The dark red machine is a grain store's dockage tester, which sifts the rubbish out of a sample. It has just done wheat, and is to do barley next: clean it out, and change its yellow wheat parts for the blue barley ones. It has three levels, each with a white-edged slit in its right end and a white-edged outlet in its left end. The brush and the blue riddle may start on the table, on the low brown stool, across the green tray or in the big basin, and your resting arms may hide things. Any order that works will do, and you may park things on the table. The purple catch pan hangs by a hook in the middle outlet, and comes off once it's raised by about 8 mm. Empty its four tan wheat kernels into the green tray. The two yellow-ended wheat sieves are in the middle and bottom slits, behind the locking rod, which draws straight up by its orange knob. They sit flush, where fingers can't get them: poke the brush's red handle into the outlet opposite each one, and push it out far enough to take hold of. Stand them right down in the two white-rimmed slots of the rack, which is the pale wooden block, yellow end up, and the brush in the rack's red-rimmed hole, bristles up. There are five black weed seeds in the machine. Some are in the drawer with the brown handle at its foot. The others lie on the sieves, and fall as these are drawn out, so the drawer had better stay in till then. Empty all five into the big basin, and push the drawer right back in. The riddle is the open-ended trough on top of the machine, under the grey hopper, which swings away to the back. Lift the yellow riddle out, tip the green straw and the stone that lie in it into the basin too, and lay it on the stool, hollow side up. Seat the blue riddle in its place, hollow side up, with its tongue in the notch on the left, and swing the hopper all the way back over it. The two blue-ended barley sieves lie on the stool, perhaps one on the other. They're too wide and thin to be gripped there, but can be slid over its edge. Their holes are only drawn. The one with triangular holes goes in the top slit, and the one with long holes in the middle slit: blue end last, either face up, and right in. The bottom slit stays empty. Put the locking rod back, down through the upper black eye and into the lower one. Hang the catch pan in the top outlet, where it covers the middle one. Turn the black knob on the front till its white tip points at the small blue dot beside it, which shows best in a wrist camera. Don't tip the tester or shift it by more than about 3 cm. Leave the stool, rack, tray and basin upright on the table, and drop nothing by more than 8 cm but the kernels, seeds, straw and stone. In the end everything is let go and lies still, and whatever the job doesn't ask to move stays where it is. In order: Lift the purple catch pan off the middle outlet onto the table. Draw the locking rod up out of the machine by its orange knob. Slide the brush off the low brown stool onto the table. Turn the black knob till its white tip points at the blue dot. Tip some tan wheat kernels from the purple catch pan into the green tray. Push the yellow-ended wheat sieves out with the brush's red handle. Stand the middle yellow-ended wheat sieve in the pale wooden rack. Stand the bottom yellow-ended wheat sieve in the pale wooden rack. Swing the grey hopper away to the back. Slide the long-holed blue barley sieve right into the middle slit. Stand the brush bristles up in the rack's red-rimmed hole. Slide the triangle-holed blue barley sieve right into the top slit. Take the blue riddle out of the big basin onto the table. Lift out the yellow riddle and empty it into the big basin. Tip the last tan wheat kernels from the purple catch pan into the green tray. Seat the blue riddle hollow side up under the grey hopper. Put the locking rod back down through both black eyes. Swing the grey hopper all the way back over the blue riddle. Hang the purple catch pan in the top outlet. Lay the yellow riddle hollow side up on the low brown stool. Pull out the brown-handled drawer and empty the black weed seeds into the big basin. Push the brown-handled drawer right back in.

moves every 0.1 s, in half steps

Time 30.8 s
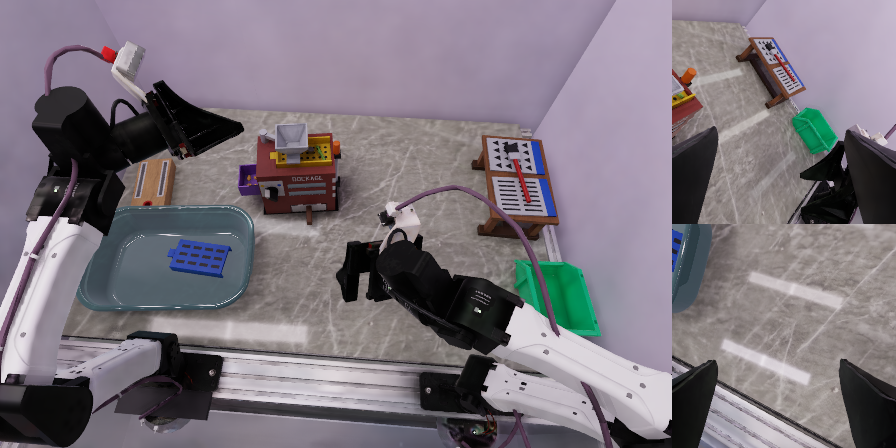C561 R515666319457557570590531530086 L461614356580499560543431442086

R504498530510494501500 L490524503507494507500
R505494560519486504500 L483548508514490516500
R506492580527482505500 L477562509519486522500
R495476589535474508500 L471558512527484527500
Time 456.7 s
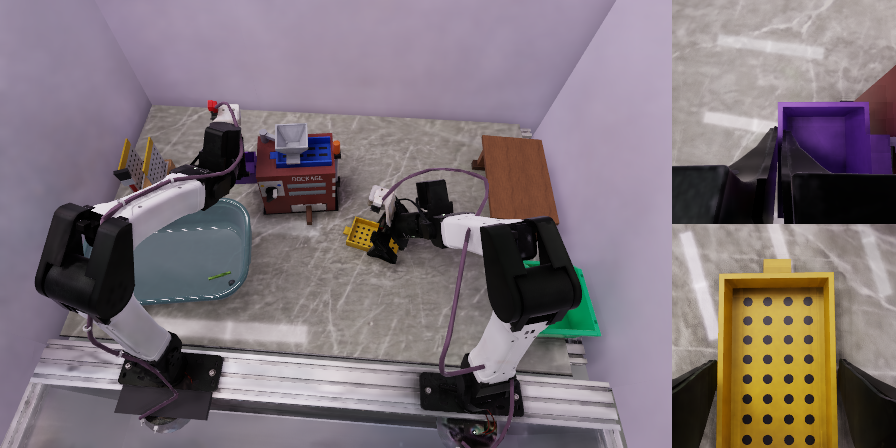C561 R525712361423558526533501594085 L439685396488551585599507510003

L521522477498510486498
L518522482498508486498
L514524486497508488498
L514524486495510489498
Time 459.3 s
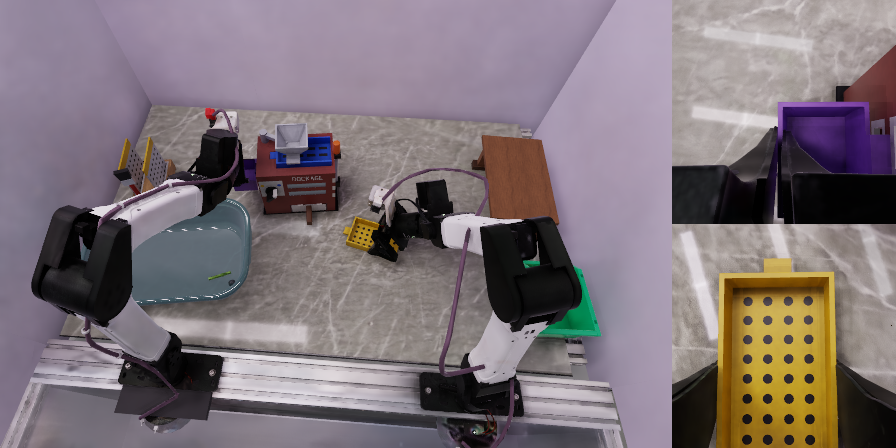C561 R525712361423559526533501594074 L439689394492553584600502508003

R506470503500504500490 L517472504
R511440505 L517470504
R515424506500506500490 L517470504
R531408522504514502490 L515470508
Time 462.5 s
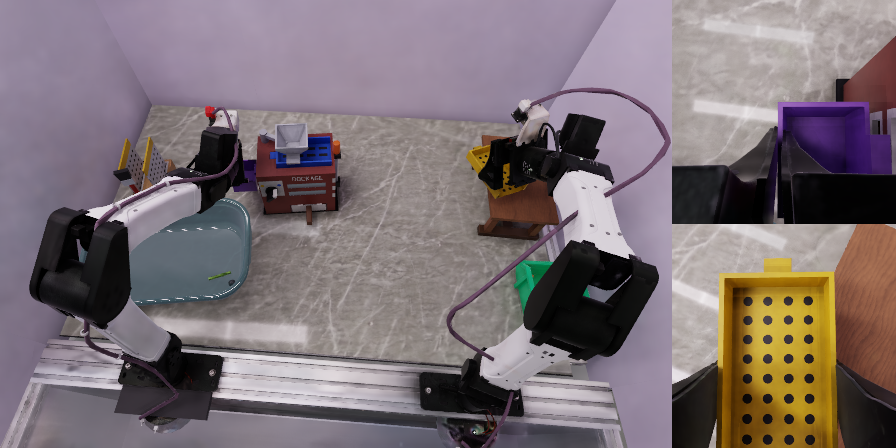C561 R593672382472560575594504533074 L440688392492556583600503507003

R594504545507534495490 L516470516512502497498
R605510554509538495490 L516470516512502497498
R593502551509532493490 L516470516512502497498
R586504548511530493490 L516470516512502497498
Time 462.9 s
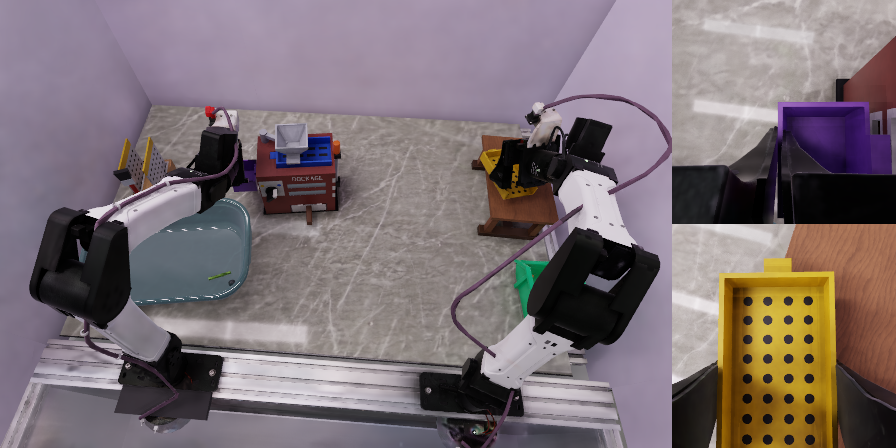C561 R602678385481563575598505520074 L440688392492556583600503507003

R578502547513528490490 L516470516512502497498
R574504547515526490490 L516470516512502497498
R570510544513522492490 L516470514512502497498
R559504535511518493490 L516470514512502497498
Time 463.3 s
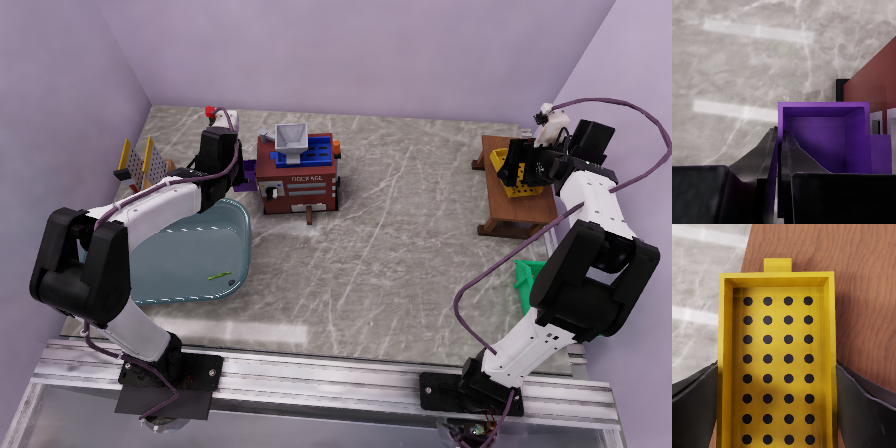C561 R608681388488562578599504513074 L440688392492556583600503507003

R548506529511514493490 L516470516512502497498
R537506526511512493490 L516470516512502497498
R535510522511510493490 L516470516512502497498
R532518518507510495490 L516470516512502497498
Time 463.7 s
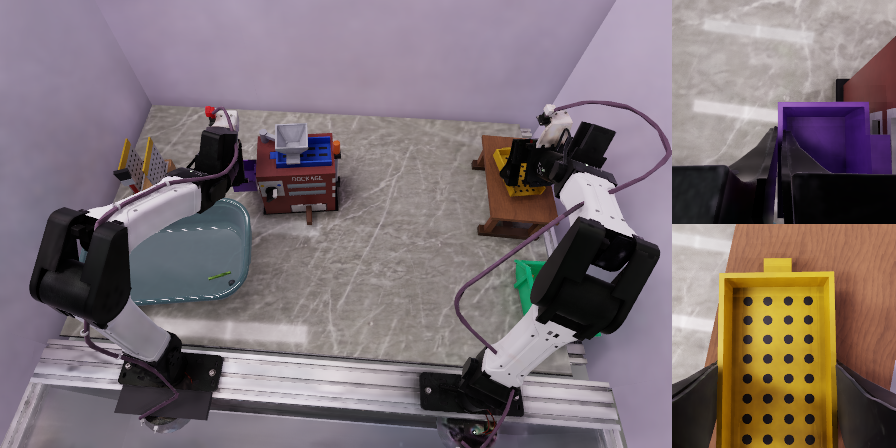C561 R610682389490560579599503511074 L440688392492556583600503507003

R530518517505508495490 L516470516512502497498
R530518518507508495490 L516472514512502497498
R530518517507508495490 L516470514512502497498
R530518515507508495490 L516470516512502497498
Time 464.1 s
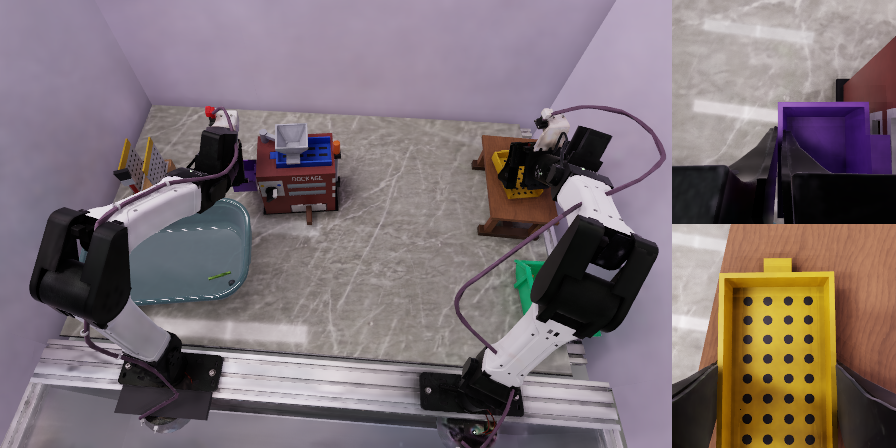C561 R610685389490560579599503511074 L440688392492556583600503507003

R530512517505508495490 L516470516512502497498
R530506517507508495490 L516472514510502497498
R530504517505508495490 L516470516512502497498
R530504515505508495490 L516470516512502497498
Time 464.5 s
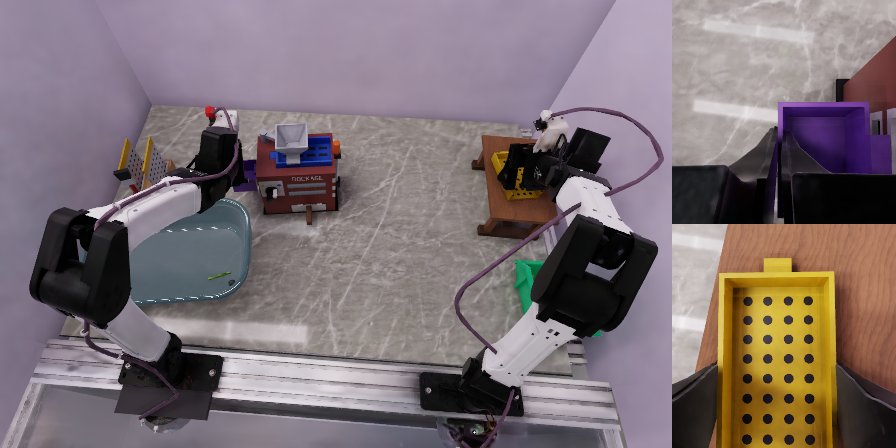C561 R610685389490560579599503510074 L440688392492556583600503507003

R528504515505508495490 L516470516512502497498
R528504515505508495490 L516470514512502497498
R526502513505508495490 L516470516512502497498
R517502508504506498490 L516470516512502497498
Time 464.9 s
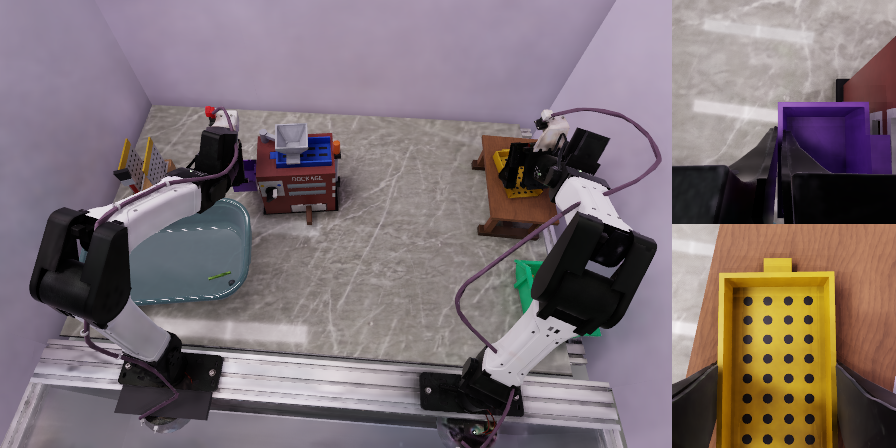C561 R612686391492558581600501509074 L440688392492556583600503507003

R512500503 L516470514512502497498
R506500501 L516472514512502497498
L516470516512502497498
L516470516512502497498
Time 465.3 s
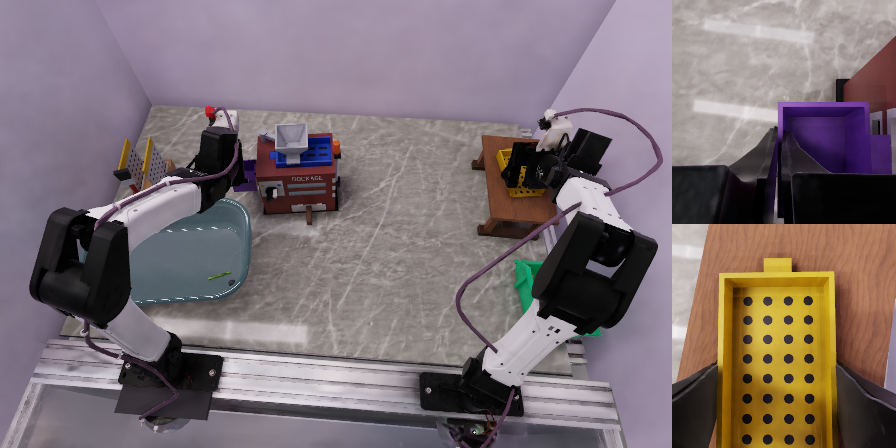C561 R613686391494558581600501507074 L440688392492556583600503507003

L516470516512502497498
R500502500500500498514 L502476514510502497498
R500502500500500498512 L490480513508504497498
R500502500500500498512 L484480514506506503498
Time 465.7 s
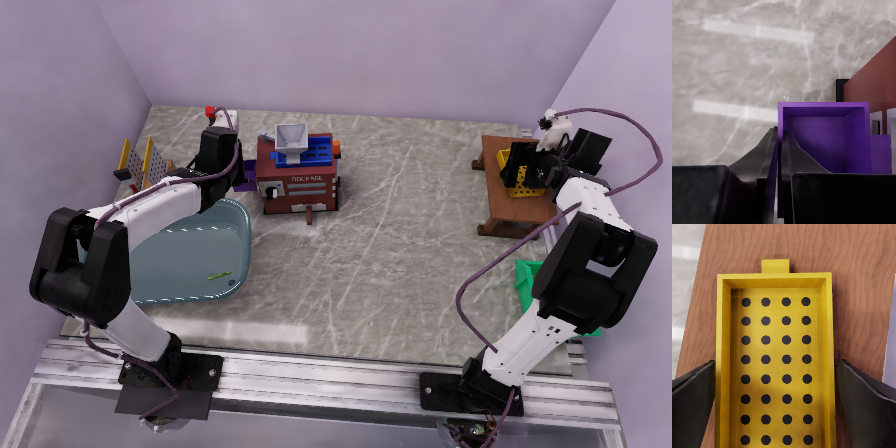C561 R614686391495558581600500506084 L440688392493556583600502507003

L478480515505510507498
R498502496 L476476517506512515498
R498502496 L476472519507512523498
R498480484 L472468521506512530498
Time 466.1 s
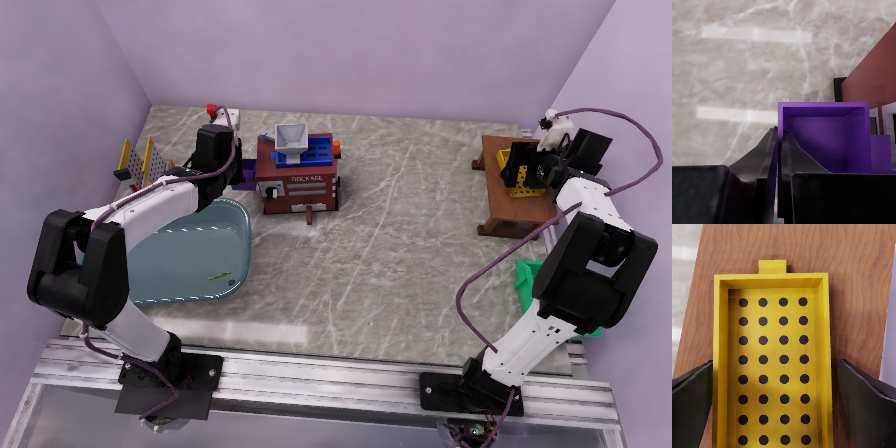C561 R614686391495558582600500506085 L440686393497556583600506500003

R498456470 L471468524506512534498
R498438450496498500500 L470472520505506528498
R496416432496498500500 L470482516505502522498
R495402428 L467494510502496518498
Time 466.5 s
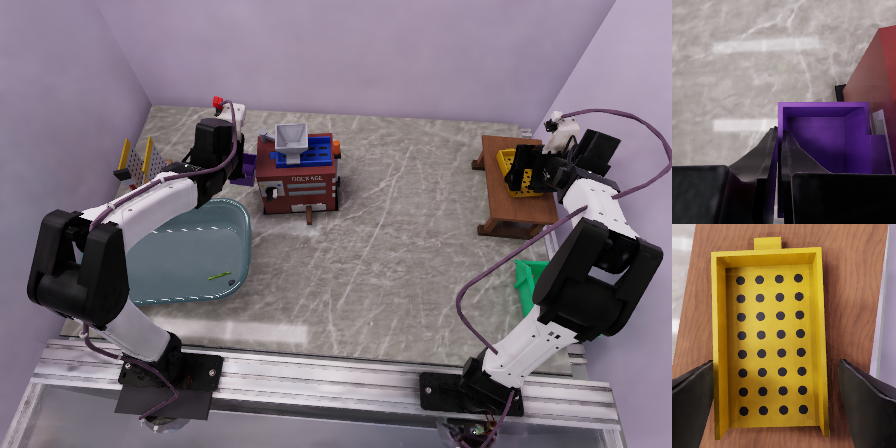C561 R615683385496561579600501504085 L440683395499554584599512493003

R492410418502498500500 L469496508502494514498
R487428411498498500500 L473496507502492514498
R486450403494500503500 L475498507502492514498
R481466395490498503500 L475498507501492512498
